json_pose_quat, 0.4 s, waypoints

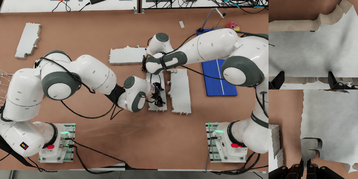R 444 -25 19, -3 24 -97, -99 -11 0, 10. L 235 -152 31, 2 -59 -81, 100 3 0, 88. Camera -64 18 1047, 33 2 -94, -1 -100 -2
{"right": {"position": [0.444, -0.025, 0.019], "rotation": [0.080, -0.738, 0.663, 0.093], "gripper": 0.010}, "left": {"position": [0.235, -0.152, 0.031], "rotation": [0.224, 0.660, 0.683, -0.217], "gripper": 0.088}}

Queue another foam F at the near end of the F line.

{"right": {"position": [0.445, -0.027, 0.073], "rotation": [0.080, -0.741, 0.661, 0.091], "gripper": 0.000}, "left": {"position": [0.234, -0.151, 0.023], "rotation": [0.222, 0.663, 0.682, -0.215]}}
